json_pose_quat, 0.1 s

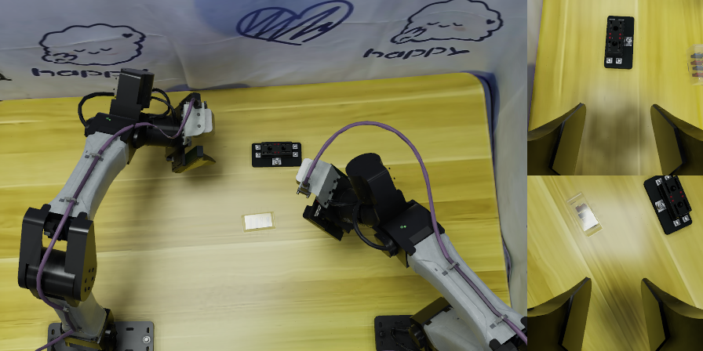R 228 -104 129, 31 66 -69, 91 -42 0, 51. L 359 96 108, 4 -87 -50, -100 -5 0, 69. Camera -21 2 1338, 25 -1 -97, -2 -100 0
{"right": {"position": [0.228, -0.104, 0.129], "rotation": [0.212, -0.774, -0.493, -0.335], "gripper": 0.051}, "left": {"position": [0.359, 0.096, 0.108], "rotation": [0.345, 0.628, -0.596, 0.362], "gripper": 0.069}}

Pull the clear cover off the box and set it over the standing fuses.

{"done": true}
